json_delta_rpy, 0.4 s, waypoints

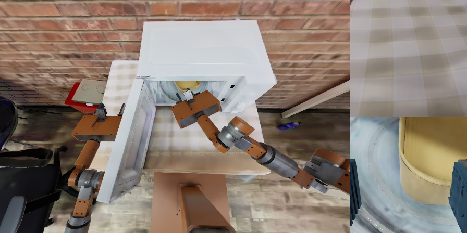R 523 78 118, 81 32 -49, 42 -90 11, 43. L 464 387 105, 93 0 -37, -1 -100 0, 88. Camera 242 102 603, 34 2 -94, 2 -100 -2

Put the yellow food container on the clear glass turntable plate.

{"right": {"position": {"x": -43.3, "y": -14.0, "z": 5.6}, "rotation": {"roll": -0.1, "pitch": 0.0, "yaw": 0.5}, "grip": 1.00}, "left": {"rotation": {"roll": 0.0, "pitch": -0.1, "yaw": 0.0}}}
